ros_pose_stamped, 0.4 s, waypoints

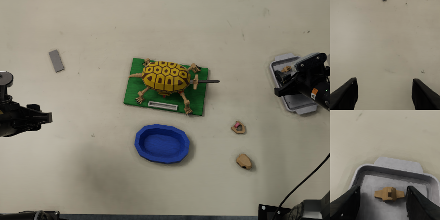R 415 -339 19, 71 33 -62, 41 -91 -2, 52. L 229 306 194, 39 0 -92, 4 -100 1, 59. Camera 7 -7 865, 33 1 -94, 0 -100 -1
right_pose: {position: {x: 0.4155, y: -0.3390, z: 0.0188}, orientation: {x: -0.880, y: -0.183, z: -0.427, w: 0.099}}
right_gripper: {position: 0.0519}
left_pose: {position: {x: 0.2288, y: 0.3060, z: 0.1937}, orientation: {x: 0.979, y: 0.022, z: 0.201, w: 0.002}}
left_gripper: {position: 0.0590}

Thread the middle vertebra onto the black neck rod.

right_pose: {position: {x: 0.4198, y: -0.3431, z: 0.0198}, orientation: {x: -0.880, y: -0.186, z: -0.428, w: 0.090}}
right_gripper: {position: 0.0242}
left_pose: {position: {x: 0.2288, y: 0.3058, z: 0.1936}, orientation: {x: 0.979, y: 0.021, z: 0.201, w: 0.002}}
left_gripper: {position: 0.0599}
